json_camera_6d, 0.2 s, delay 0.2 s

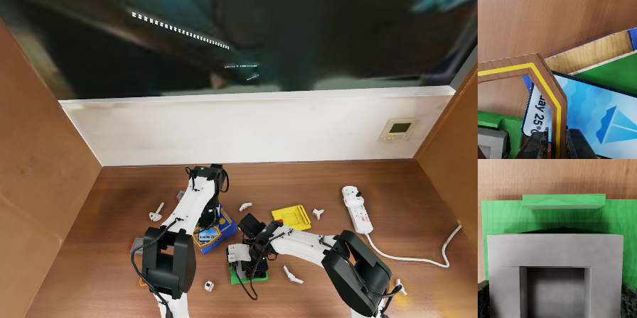R 32 376 817, -30 69 66, -11 -71 69, 78. L -118 231 802, -17 73 66, -25 -68 69, 8. Camera 882, -3 -69 -72
{"right": {"position": [0.032, 0.376, 0.817], "rotation": [-0.947, -0.135, -0.292, -0.112, -0.711, 0.694], "gripper": 0.078}, "left": {"position": [-0.118, 0.231, 0.802], "rotation": [-0.953, 0.046, -0.299, -0.248, -0.682, 0.688], "gripper": 0.008}}

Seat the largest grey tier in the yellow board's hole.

{"right": {"position": [0.044, 0.327, 0.799], "rotation": [-0.939, -0.296, -0.173, 0.118, -0.752, 0.648], "gripper": 0.066}, "left": {"position": [-0.118, 0.231, 0.802], "rotation": [-0.954, 0.046, -0.298, -0.247, -0.683, 0.687], "gripper": 0.000}}
